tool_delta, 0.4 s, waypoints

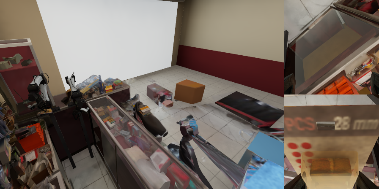R -1002 823 1112, 26 96 -9, -56 23 80, 57. L -675 906 1090, -12 93 -35, 11 -33 -94, 89. Camera 1142, 0 50 87, 100 0 0

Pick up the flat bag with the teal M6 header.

R628576482494569469460 L629465529479527546501
